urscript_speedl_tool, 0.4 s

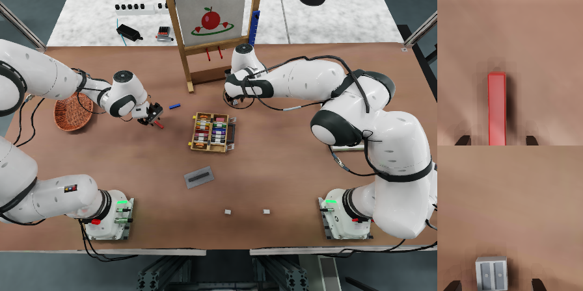R 88 900 611, -1 100 -1, 94 1 34, 55. L -365 913 500, 0 100 0, -63 0 -78, 45. Camera 928, -1 93 36, 100 1 0

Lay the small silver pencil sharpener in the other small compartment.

speedl(in_tool([-0.001, -0.001, -0.002, 0.00, 0.00, 0.00]), a=5) # right
rq_move(95) # right
speedl(in_tool([0.000, 0.000, 0.000, 0.00, 0.00, 0.00]), a=5) # left
rq_move(129) # left
